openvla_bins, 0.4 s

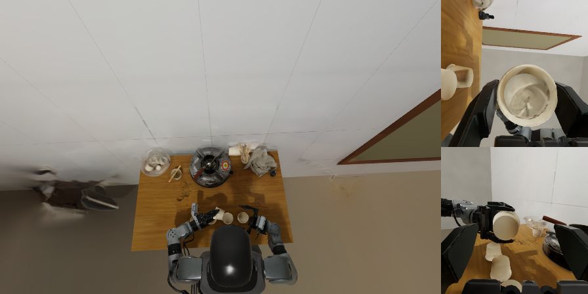R 79 307 962, -92 -38 -9, 32 -86 40, 80. L -12 300 988, 88 -45 15, -8 -45 -89, 55. Camera 1166, -1 -42 -91

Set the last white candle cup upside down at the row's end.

128 128 128 128 127 129 255 144 124 124 121 150 118 85
